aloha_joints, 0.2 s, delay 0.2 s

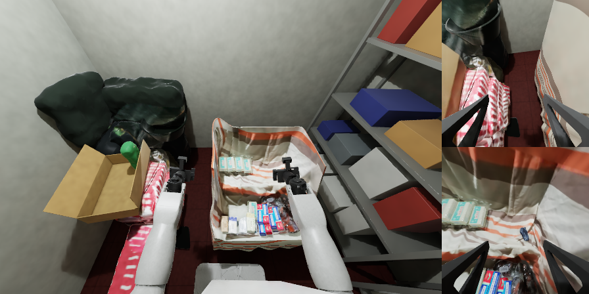R joints 5 -9 0 98 1 -40 1, 602 -290 243, 80 -8 -60, 2 -99 16, 90. L joints -5 9 0 -97 1 40 1, 604 289 234, 79 6 -61, -3 -99 -13, 89. Torso joints -170. Base. Camera 162 63 956, 65 1 -76, 1 -100 0
[-0.087, 0.159, 0.001, -1.690, 0.011, 0.694, 0.020, 0.99, 0.096, -0.157, 0.000, 1.715, 0.016, -0.694, 0.010, 0.99, -0.170, 0.000, 0.000, 0.000]

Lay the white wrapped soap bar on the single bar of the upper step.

[-0.087, 0.159, 0.001, -1.691, 0.011, 0.694, 0.020, 0.99, 0.096, -0.157, 0.000, 1.715, 0.016, -0.694, 0.010, 0.99, -0.170, 0.020, 0.003, 0.000]
